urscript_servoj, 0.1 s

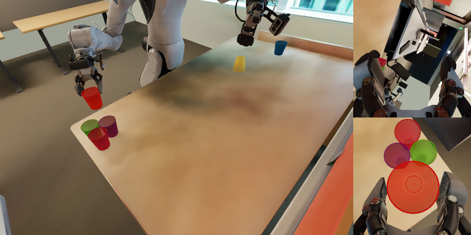R joints -111 -74 153 -120 -51 -6 69, 224 -633 186, 58 -40 -71, -57 -82 0, 80. L joints 9 -99 -50 -35 -38 38 -30, 646 -159 377, 41 -81 -41, 42 -23 88, 87. Camera 985 -779 616, -59 46 -67, 67 74 -8
servoj([-1.9338, -1.2831, 2.6755, -2.0934, -0.8865, -0.1018, 1.2008]) # right
rq_move(86) # right
servoj([0.1542, -1.7209, -0.8651, -0.6170, -0.6714, 0.6596, -0.5221]) # left
rq_move(71) # left

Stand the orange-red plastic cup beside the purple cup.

servoj([-1.9339, -1.2865, 2.6737, -2.0935, -0.8905, -0.1010, 1.1984]) # right
rq_move(107) # right
servoj([0.1525, -1.7100, -0.8572, -0.6244, -0.6630, 0.6564, -0.5369]) # left
rq_move(69) # left
